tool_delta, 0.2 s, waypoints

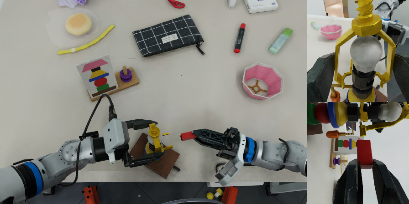R 99 542 179, -96 0 29, 0 -100 1, 18. L 5 503 158, 97 11 23, 23 -2 -97, 64. Camera 671, 0 90 44, 100 0 0

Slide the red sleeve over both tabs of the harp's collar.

R500499500500500498482 L499502500500497500459
